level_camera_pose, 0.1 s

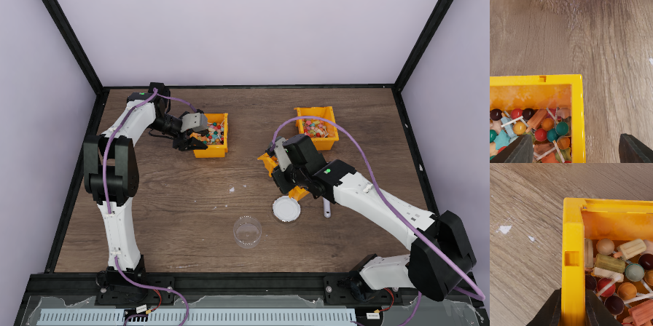R 87 799 459, -38 77 51, 78 -3 62, 9. L -132 829 592, 76 65 3, 0 4 -100, 49. Camera 945, -1 85 52, 100 1 0
R522700365462577551578497562009 L467707398576565503500504400049

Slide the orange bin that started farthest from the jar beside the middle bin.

R512701383474575560591498542000 L469697381581558494493499400088
